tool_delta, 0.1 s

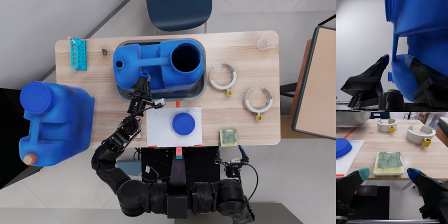R 267 1176 -208, -3 37 93, 100 -1 4, 93. L -114 815 118, 26 6 96, 1 100 -7, 39. Camera 1214, -4 100 -3, 100 4 0

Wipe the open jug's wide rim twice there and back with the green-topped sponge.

R498501514501499500501 L502500514500500500499
